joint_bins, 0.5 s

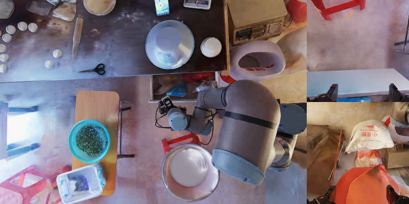R joints 0 -114 76 -51 -63 -90, 257 -436 689, 47 1 -88, 0 100 1, 87. L joints 159 -53 135 -181 -100 73, 80 655 4, 22 9 -97, 7 99 10, 88. Camera 72 640 1092, 5 11 -99, -8 -99 -11

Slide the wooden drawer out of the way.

128 128 128 128 128 128 255 135 151 123 104 113 134 255
